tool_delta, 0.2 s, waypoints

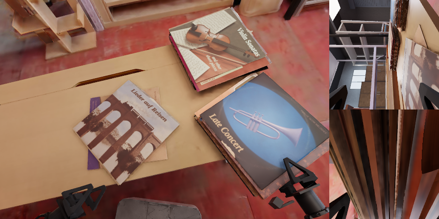R 322 689 72, -37 14 92, -5 -99 14, 90. L -276 606 -1, 78 1 63, 0 100 -1, 89. Camera 725, -10 92 39, 99 10 0

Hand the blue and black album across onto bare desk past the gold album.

R498497498502500500501 L500498502500500501499
